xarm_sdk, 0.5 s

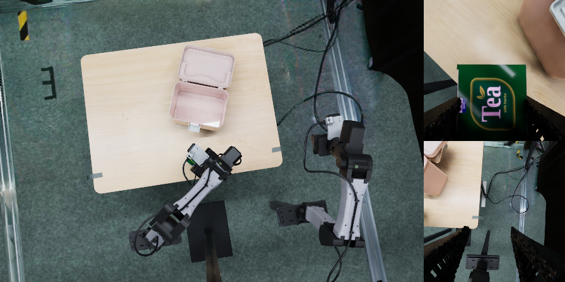R 282 -351 285, 45 1 -89, 2 -100 1, 73. L 279 82 77, 33 34 -88, 67 -74 -3, 66. Camera 187 86 1456, 12 -5 -99, -16 -99 3
right.set_servo_cartesian([282.2, -351.4, 285.2, 179.7, -26.5, 1.5])
right.set_gripper_position(661)
left.set_servo_cartesian([279.1, 82.3, 76.6, -177.9, -28.0, 41.3])
left.set_gripper_position(597)

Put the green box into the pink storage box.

right.set_servo_cartesian([334.4, -319.4, 253.1, 182.9, -37.9, 9.4])
right.set_gripper_position(268)
left.set_servo_cartesian([300.9, 83.3, 182.8, -179.7, -30.1, 28.6])
left.set_gripper_position(224)
